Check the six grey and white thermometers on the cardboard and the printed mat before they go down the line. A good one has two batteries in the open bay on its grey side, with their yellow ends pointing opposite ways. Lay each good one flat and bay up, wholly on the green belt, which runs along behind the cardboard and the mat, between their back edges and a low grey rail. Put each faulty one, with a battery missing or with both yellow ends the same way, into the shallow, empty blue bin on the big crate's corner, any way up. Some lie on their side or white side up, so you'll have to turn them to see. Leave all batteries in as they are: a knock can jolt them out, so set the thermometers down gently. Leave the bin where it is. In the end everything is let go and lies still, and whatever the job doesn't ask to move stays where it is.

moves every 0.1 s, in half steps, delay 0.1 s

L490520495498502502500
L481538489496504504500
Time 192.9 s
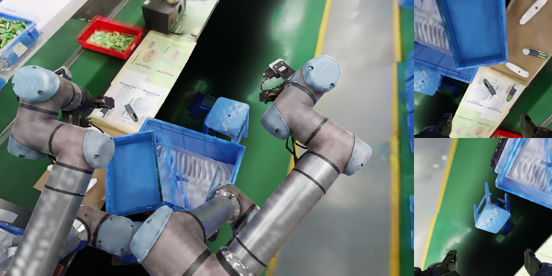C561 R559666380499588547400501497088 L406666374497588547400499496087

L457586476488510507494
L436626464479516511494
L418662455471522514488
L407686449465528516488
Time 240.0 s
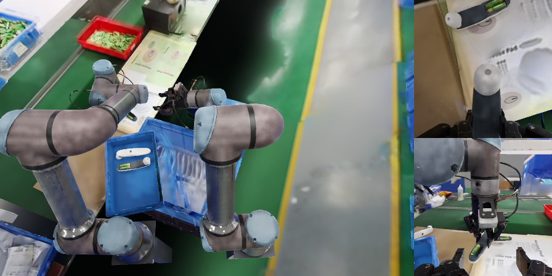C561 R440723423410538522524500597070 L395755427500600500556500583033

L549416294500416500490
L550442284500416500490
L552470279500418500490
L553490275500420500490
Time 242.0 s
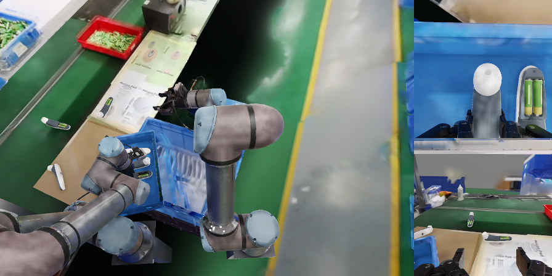C561 R440723423410538522524500597070 L414767347500600500479499598033

L500504498498500500516
L500504498500500500516
L500502500500500500513
hold
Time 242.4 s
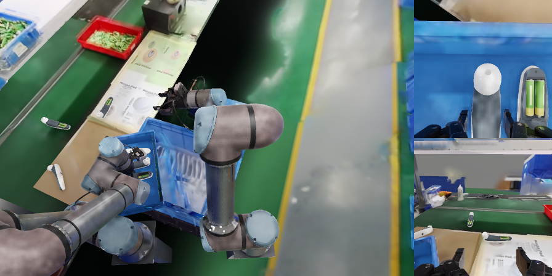C561 R440723423410538522524500597070 L414767347500600500479500598049

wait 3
L500478500
L500458500
L498436508500496500500
L493420516500494500500
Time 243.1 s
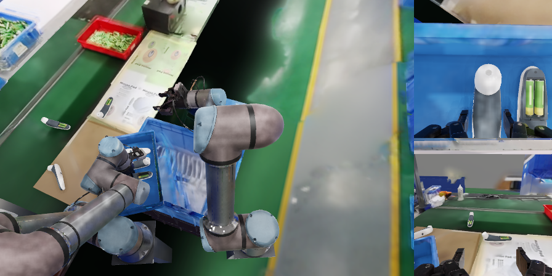C561 R440723423410538522524500597070 L414765347500600500479500598049

L475412553500482500500
L455410588500472500500
L435418629500462500507
L417428660500454500507
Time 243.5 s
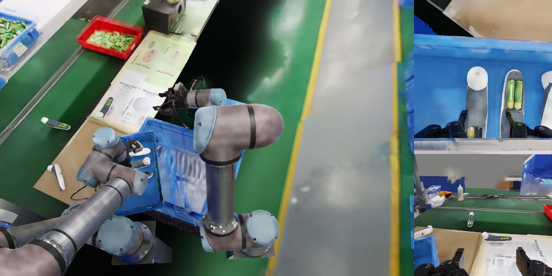C561 R440723423410538522524500597070 L411754354500600500471500596049

L406442679500448500511
L399454693500444500511
L395468698500442500509
L393478702500440500508
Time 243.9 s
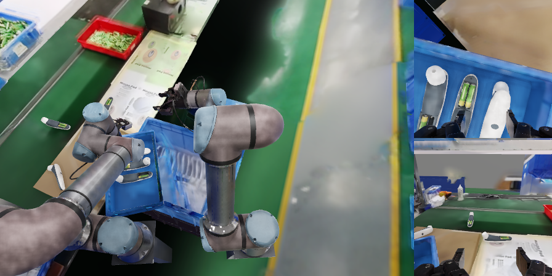C561 R440723423410538522524500597070 L400747376500600500451500587059

L393494702500438500506
L393506702500436500506
L393526700500436500500
L393542696500436500500
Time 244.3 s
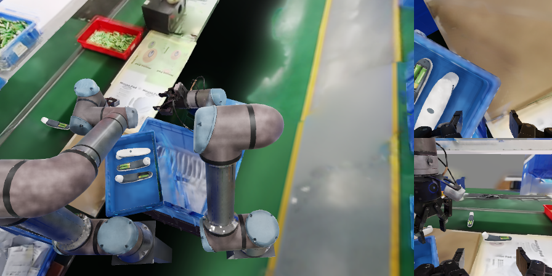C561 R440723423410538522524500597070 L388746400500600500430500572065

L393558694500436500500
L393568692500438500500
L395576690500440500500
L395580688500442500500
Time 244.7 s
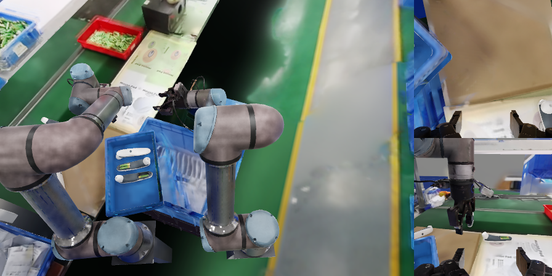C561 R440723423410538522524500597070 L375753424500600500414500551065

L396582686500448500500
L398584687500452500500
L402580677500462500500
L409576665500472500500
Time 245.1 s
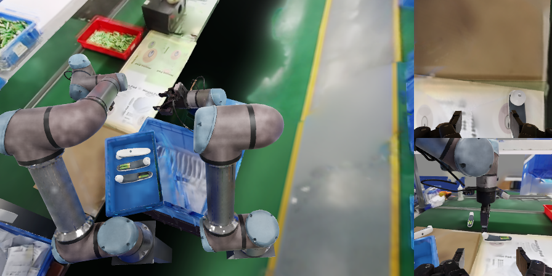C561 R440723423410538522524500597070 L363763447500600500405500531065

L427562632500482500500
L442550603500490500500
L462532566
L476520539
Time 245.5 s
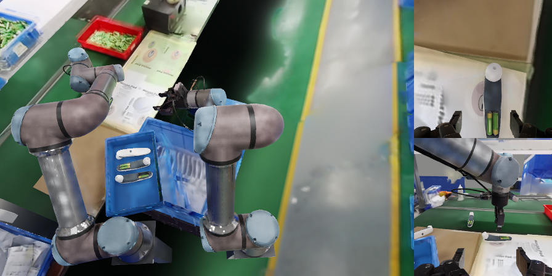C561 R440723423410538522524500597070 L355770463500600500403500524065

L487510519
L491506510
L496504504
hold
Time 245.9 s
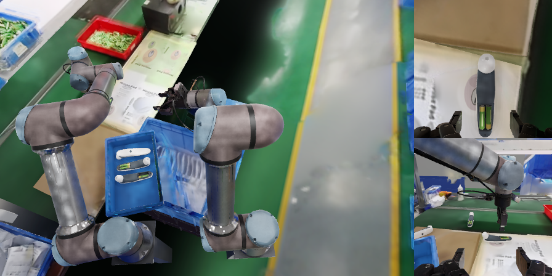C561 R440723423410538522524500597070 L353771465500600500403500524065

hold
hold
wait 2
L499520488
L495540478
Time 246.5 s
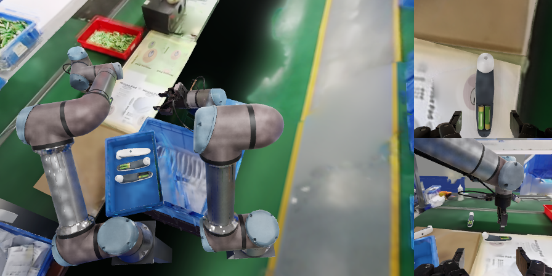C561 R440723423410538522524500597070 L353772465500600500403500524065

L492572469
L490600463
L492604469
L495598478
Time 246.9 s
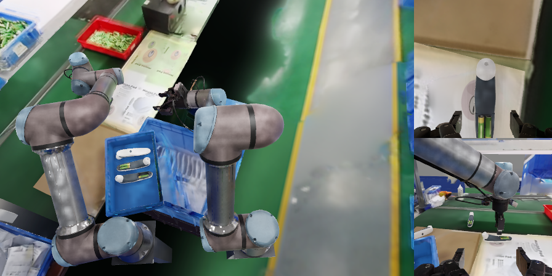C561 R440723423410538522524500597070 L352780461500600500403500524065

L497578488
L498560494
L500540498
L500524498
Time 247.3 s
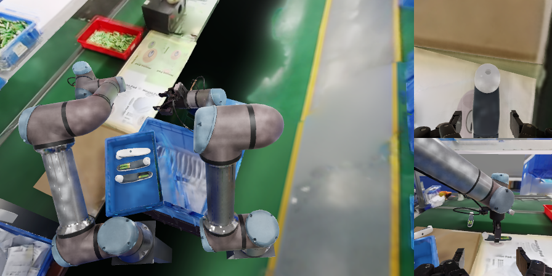C561 R440723423410538522524500597070 L352789460500600500403500524065

L500514500500500500460
L500506500500500500460
L500504500500500500460
hold
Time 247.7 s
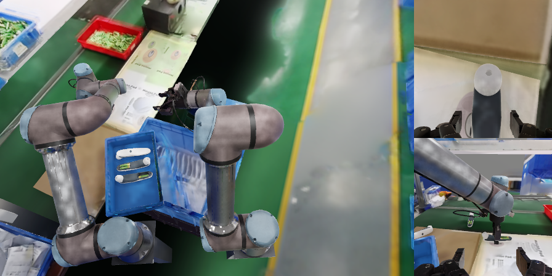C561 R440723423410538522524500597070 L352791460500600500403500524052

L500502500500500500460
L500500500500500500463
L500474500500500500468
L500448500500500500468
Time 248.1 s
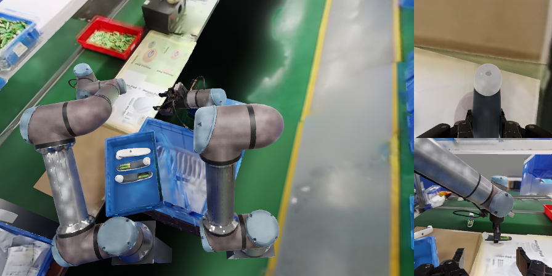C561 R440723423410538522524500597070 L352791460500600500403500524033

L500430500500500500468
L500414502
L500428504
L500448504
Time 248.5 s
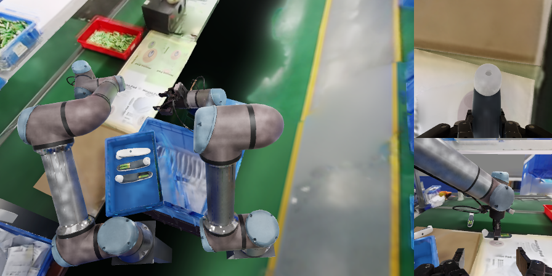C561 R440723423410538522524500597070 L352784459500600499403500524033

L500466504
L500478502
L500484502
L500488502
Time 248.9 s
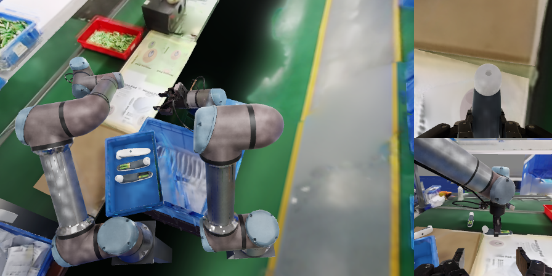C561 R440723423410538522524500597070 L352781460500600499403500524033

L500492502
hold
hold
hold
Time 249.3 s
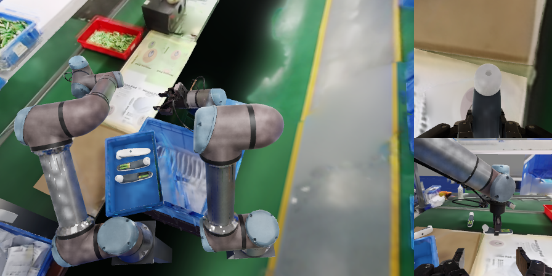C561 R440723423410538522524500597070 L352779460500600500403500524033

hold
L500504500
L500504500
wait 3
L500504500
L485504483
L468504468
L428504432
L391502400
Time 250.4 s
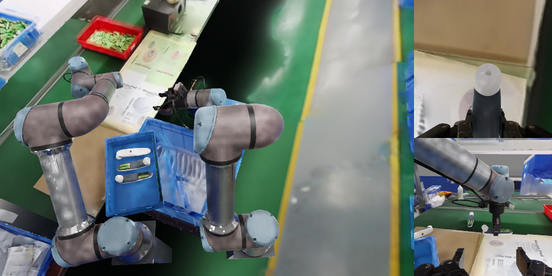C561 R440723423410538522524500597070 L349781458500600499403500524033

L363496374
L344498355
L334498345
L331500340
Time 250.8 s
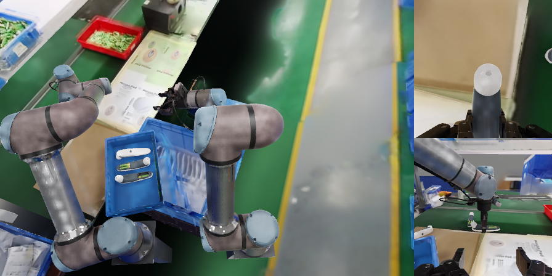C561 R440723423410538522524500597070 L333781443500600499403500524033

L329500338
L327502336
L327506336
L327508336
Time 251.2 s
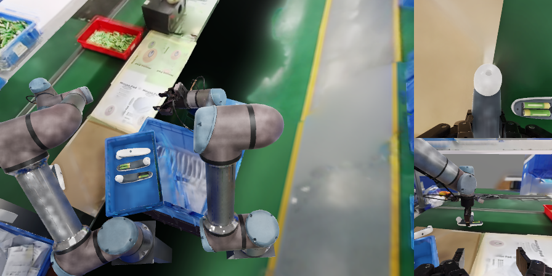C561 R440723423410538522524500597070 L312782423500600499403500524033

L334520343
L342532349
L375546379
L405562407
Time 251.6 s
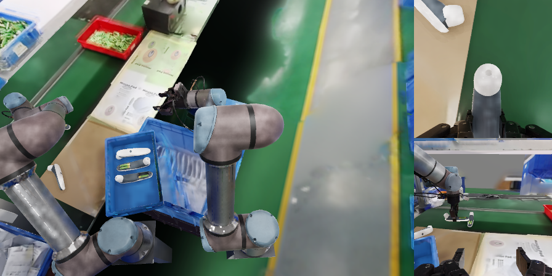C561 R440723423410538522524500597070 L292785405500600500403500524033

L439558441
L464554466
L481544481
L491536489
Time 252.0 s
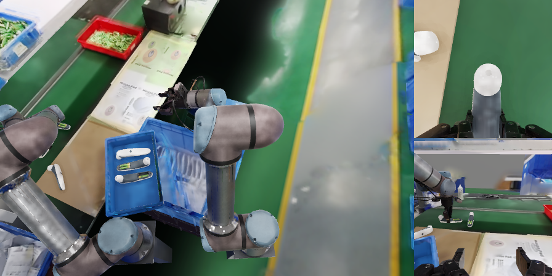C561 R440723423410538522524500597070 L285792398500600500403500524033

L494524496
L496516498
L498508498500500500521
L498502498500500500521
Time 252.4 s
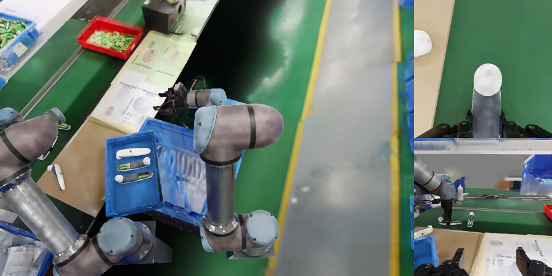C561 R440723423410538522524500597070 L285795398500600500403500524033

L498500498500500500521
L498500498500500500521
L500500498500500500518
hold
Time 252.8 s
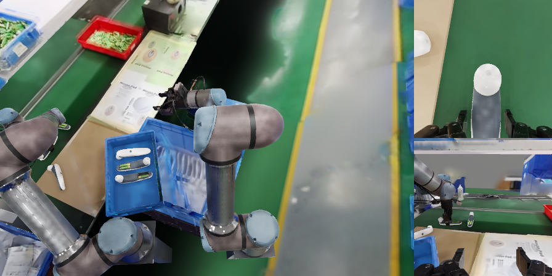C561 R440723423410538522524500597070 L285795398500600500403500524054

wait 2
L500478500
L500456500
L507428490500490500500
L513404485500480500500
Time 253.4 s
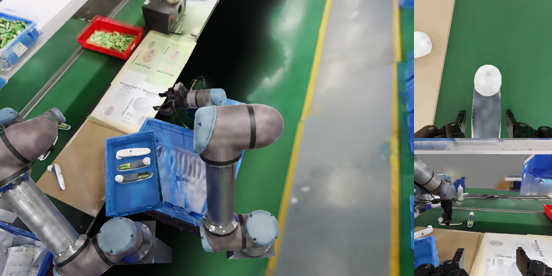C561 R440723423410538522524500597070 L285792397500600500403500524054

L537396450500452500506
L561396419500426500506
L589412383500404500506
L608428354500388500506
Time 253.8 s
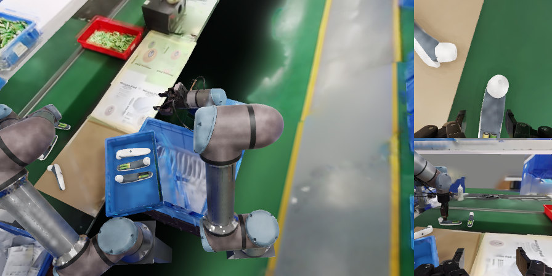C561 R440723423410538522524500597070 L290781391500600499400500502059

L615448348500394500500
L615462346502406500500
L595474373502432500500
L576482398502458500500
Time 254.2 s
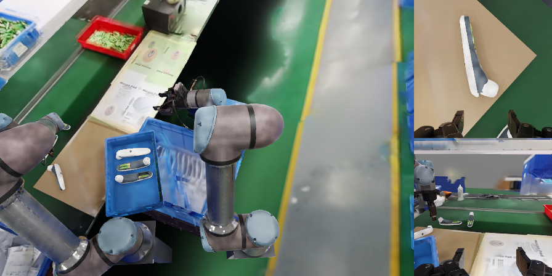C561 R440723423410538522524500597070 L303775373500600500408500460060

L550488435500476500500
L528492462500488500500
L515494481
L507496490
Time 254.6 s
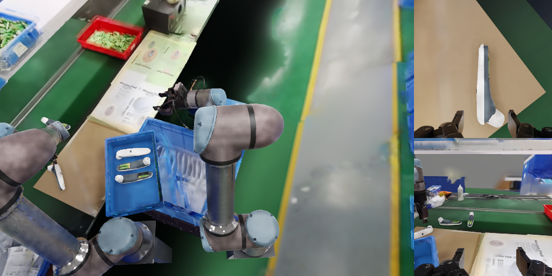C561 R440723423410538522524500597070 L309774365501600500413500452060

L502496496
hold
hold
hold
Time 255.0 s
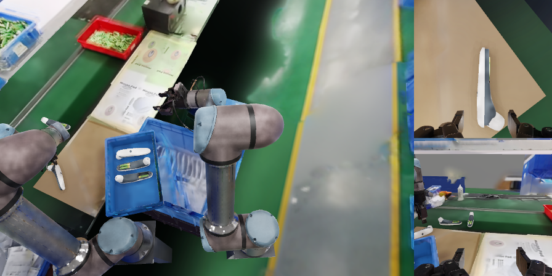C561 R440723423410538522524500597070 L309773364500600500413500451060

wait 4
L504522492
L509542482
L516578473
L520608465
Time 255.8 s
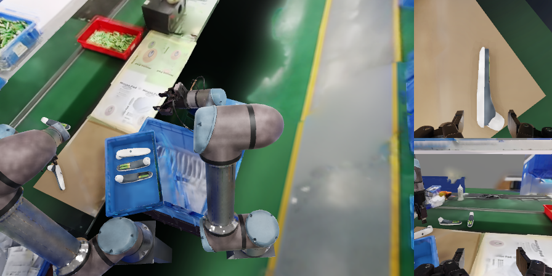C561 R440723423410538522524500597070 L310776363500600500413500451060

L516610471
L513602479
L509580486
L504562492
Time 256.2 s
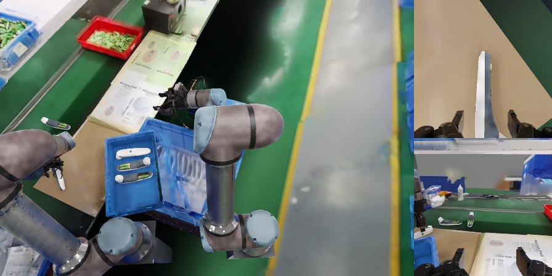C561 R440723423410538522524500597070 L311788360500600500413500451060

L504542494
L502528496
L502516496500500500460
L502510496500500500460
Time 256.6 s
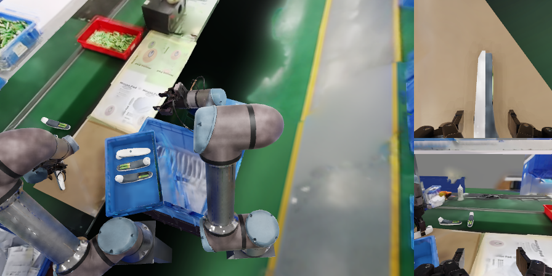C561 R440723423410538522524500597070 L311792360500600500413500451060

L502508498500500500460
L502506498
L502504498498500500460
L502504498498500500468
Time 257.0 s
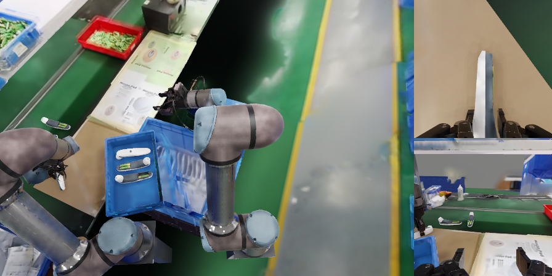C561 R440723423410538522524500597070 L311793360500600500413500451028

L502502498498500500473
L502502498498500500473
L502502498500500500473
hold
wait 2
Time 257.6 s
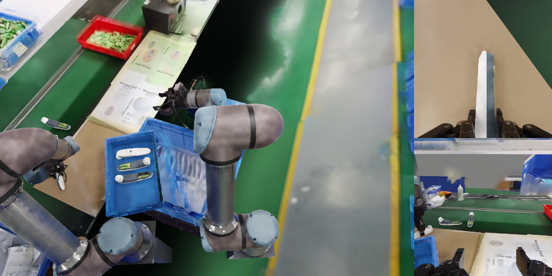C561 R440723423410538522524500597070 L311793360499600500413500451028

hold
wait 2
R498500500520492495500 L502482498
R498500500541482490500 L502462498
R498500500583466479500 L519430513498496498490
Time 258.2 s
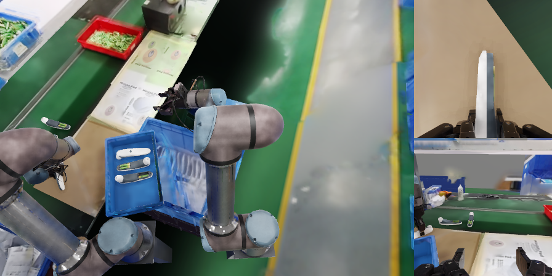C561 R440723423410538523523496597070 L312793359500600500413500451028

R498500500618450470500 L534400532498494498490
R498500500646438464500 L569380562498482494490
R498498500665432459500 L597366588497472490490
R498498500671428457500 L622364607495462486490
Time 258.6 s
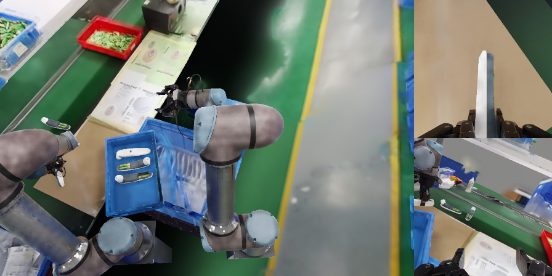C561 R440723423410538523500449586070 L317781364501600499415501447028

R498498500675426458500 L638366620495454484490
R498498500652436462500 L649370628493448482490
R498496500630446467500 L655372631491444479490
R498496500593460477500 L661376633487440479490
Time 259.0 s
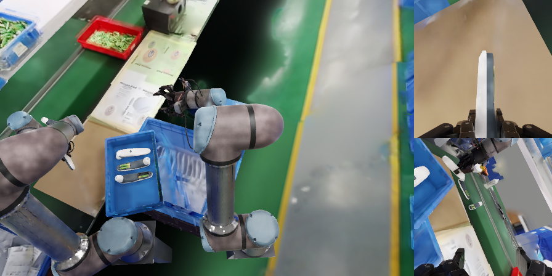C561 R440723423410538523472411536070 L333766378509600497428505431028

R498496500559474485500 L663380635485438479490
R498498500533486492500 L669392636483438479490
R498498500516494497500 L675404638481436479490
R498498500508498498500 L681422638481438479490
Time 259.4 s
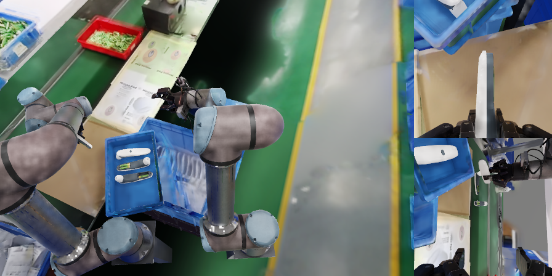C561 R440723423410538522464407511070 L353753395519598495448505415028

L686436641479438481490
L690454641479442481490
L692462641479446483490
L693468639479450483490
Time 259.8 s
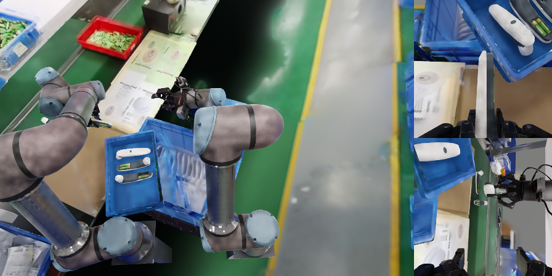C561 R440723423410537523464407509070 L375746412528596493472501404028

L693472639479454485490
L685474632485466489490
L677476626488478493490
L645480602492488496490
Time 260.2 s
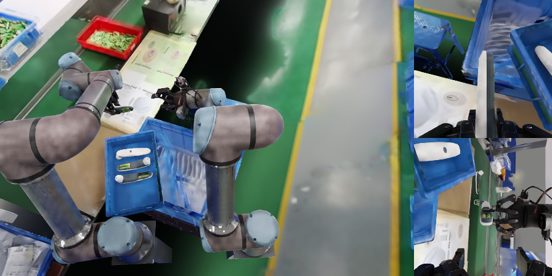C561 R440723423410537523464407509070 L397743428535593491489495401028

L614484578496494498490
L575490552
L546492531
L525494515
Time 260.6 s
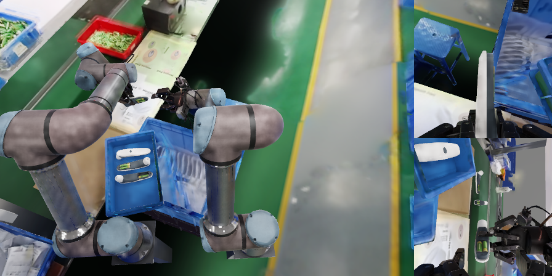C561 R440723423410538523464407509070 L410741437536593491491493401028

L514496509
L508496504
L506496502
L504498500
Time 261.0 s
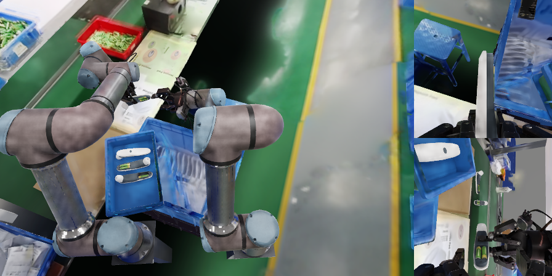C561 R440723423410538523464407509070 L411741438536593491492493401028

hold
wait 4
R493506516498496500500
R486514529498492500500
R470532564494482502490
